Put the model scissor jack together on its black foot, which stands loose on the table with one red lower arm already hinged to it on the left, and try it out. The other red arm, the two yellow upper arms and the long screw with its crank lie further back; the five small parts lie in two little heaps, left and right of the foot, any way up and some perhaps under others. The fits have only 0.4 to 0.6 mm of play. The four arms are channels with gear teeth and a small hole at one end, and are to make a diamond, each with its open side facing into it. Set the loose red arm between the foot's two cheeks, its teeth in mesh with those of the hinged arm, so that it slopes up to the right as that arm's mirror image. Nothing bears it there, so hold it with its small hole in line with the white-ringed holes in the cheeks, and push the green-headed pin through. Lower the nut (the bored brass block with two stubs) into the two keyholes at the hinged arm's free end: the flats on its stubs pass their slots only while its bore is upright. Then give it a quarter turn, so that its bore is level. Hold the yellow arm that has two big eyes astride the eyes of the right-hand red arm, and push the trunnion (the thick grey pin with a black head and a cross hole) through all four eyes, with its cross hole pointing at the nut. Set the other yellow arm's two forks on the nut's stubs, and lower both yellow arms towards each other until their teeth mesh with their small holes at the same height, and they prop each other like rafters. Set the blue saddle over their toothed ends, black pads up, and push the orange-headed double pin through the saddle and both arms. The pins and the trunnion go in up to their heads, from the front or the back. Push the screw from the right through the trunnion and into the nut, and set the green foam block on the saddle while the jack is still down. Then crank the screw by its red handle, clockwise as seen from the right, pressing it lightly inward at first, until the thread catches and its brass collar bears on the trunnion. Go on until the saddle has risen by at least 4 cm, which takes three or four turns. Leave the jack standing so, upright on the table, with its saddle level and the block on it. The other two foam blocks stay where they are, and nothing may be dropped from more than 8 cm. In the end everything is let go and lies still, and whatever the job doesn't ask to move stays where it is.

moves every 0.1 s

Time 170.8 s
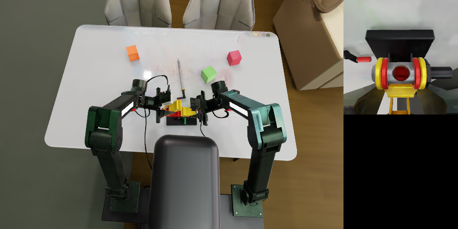C571 R524721328428569499501499400045 L505709328587550502497500600045

L504492497499502496490
L503493498500501497490
L502495499
L501497499
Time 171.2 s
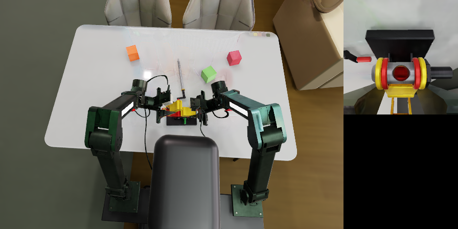C571 R524721328428569499501499400045 L506707327588547501498500600045

L501498500
hold
hold
hold
